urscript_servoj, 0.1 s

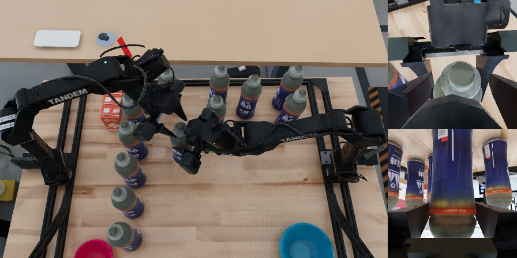R joints -1 102 73 -5 18 12, 61 51 191, 32 79 -53, -92 38 1, 64. L joints 23 93 93 -57 34 40, 64 55 271, -35 -63 -70, -88 47 1, 55. Camera -293 4 1018, 42 1 -91, -1 -100 -1
servoj([-0.0173, 1.7775, 1.2773, -0.0866, 0.3130, 0.2118]) # right
rq_move(52) # right
servoj([0.4019, 1.6288, 1.6249, -0.9898, 0.5920, 0.7059]) # left
rq_move(80) # left

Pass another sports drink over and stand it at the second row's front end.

rq_move(184) # right
servoj([0.3876, 1.6355, 1.5977, -0.9497, 0.5826, 0.6857]) # left
rq_move(83) # left
